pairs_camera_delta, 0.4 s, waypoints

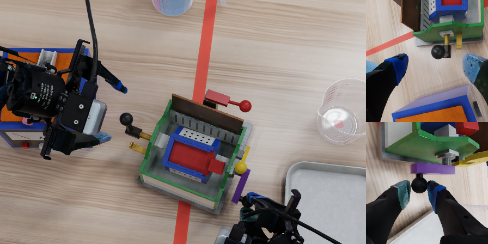R 99 121 872, -34 -52 79, 28 -85 -44, 19. L -97 -13 830, 73 20 65, -33 94 9, 64. Camera 913, 0 -33 -94

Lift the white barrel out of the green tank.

R: position x=+0 y=+0 z=+0 rotation rx=-0.1 ry=+0.0 rz=+0.1 grip=-2 | L: position x=+54 y=+24 z=-17 rotation rx=+1.7 ry=-9.2 rz=-1.0 grip=-1
